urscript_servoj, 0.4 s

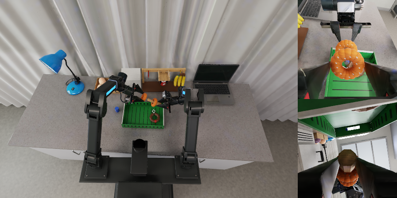R joints -3 137 84 -47 -68 -91, 392 -110 123, -2 93 -37, -98 4 17, 28. L joints -13 132 99 -49 58 -110, 408 -2 194, -14 -85 -51, -98 6 17, 63. Camera -133 -39 1094, 50 0 -86, 0 -100 0
servoj([-0.0508, 2.3992, 1.4730, -0.8268, -1.1955, -1.5931]) # right
rq_move(170) # right
servoj([-0.2330, 2.3027, 1.7238, -0.8615, 1.0200, -1.9159]) # left
rq_move(62) # left

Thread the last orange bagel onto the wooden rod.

servoj([-0.0513, 2.3992, 1.4730, -0.8271, -1.1981, -1.5935]) # right
rq_move(255) # right
servoj([-0.2977, 2.3157, 1.6713, -0.6991, 0.9901, -2.0382]) # left
rq_move(93) # left
